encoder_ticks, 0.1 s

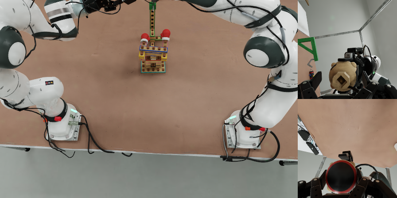R joints 49 21 4 -83 35 144 115, 462 168 467, 12 74 -66, -98 -2 -20, 66. L joints 17 -12 -31 -144 -120 95 56, 464 172 465, 20 -96 22, -22 17 96, 89. Camera -307 -3 1138, 36 2 -93, 5 -100 -1
2600,2282,2099,1103,2449,3691,3354,66,2237,1909,1700,408,686,3125,2690,89

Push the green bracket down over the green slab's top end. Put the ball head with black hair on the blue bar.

2607,2258,2092,1064,2418,3689,3359,26,2284,1881,1767,354,787,3037,2699,89
